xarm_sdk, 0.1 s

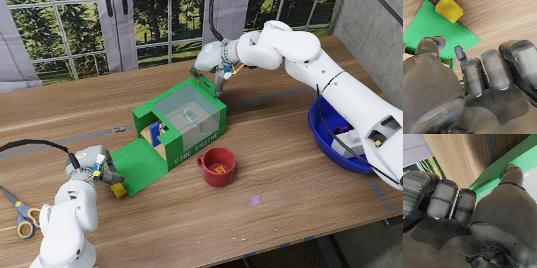R 720 -163 156, 21 -24 -95, -90 -42 -9, 66, tips -66 -125 235, -64 -207 236, -23 -142 136, -2 -144 133, 17 -151 126. L 553 143 78, 8 -16 -98, 92 40 1, 18, tips -76 148 217, -75 174 218, -45 148 126, -24 150 123, -4 157 116. Camera 39 67 852, 59 -17 -79, -28 -96 0
right.set_servo_cartesian([719.6, -163.2, 156.2, -174.5, -17.9, -66.8])
right.set_gripper_position(599)
right.move_thumb(-65.5, -124.7, 234.9)
right.move_index(-63.6, -207.3, 235.9)
right.move_middle(-23.1, -142.5, 136.3)
right.move_ring(-2.1, -144.0, 133.0)
right.move_little(17.2, -150.7, 125.6)
left.set_servo_cartesian([553.4, 143.1, 77.6, 179.3, 10.5, 113.3])
left.set_gripper_position(165)
left.move_thumb(-75.6, 148.4, 217.2)
left.move_index(-74.7, 174.1, 217.8)
left.move_middle(-45.0, 148.2, 125.8)
left.move_ring(-23.9, 150.1, 123.3)
left.move_little(-4.4, 157.1, 116.0)

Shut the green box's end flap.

right.set_servo_cartesian([719.6, -163.1, 156.3, -174.5, -17.8, -66.7])
right.set_gripper_position(199)
right.move_thumb(-65.6, -124.6, 234.9)
right.move_index(-63.6, -207.2, 235.9)
right.move_middle(-23.1, -142.5, 136.2)
left.set_servo_cartesian([547.8, 154.0, 76.4, 179.5, 9.4, 113.8])
left.set_gripper_position(184)
left.move_thumb(-75.1, 149.3, 216.8)
left.move_index(-74.3, 173.3, 217.5)
left.move_ring(-23.9, 150.3, 123.1)
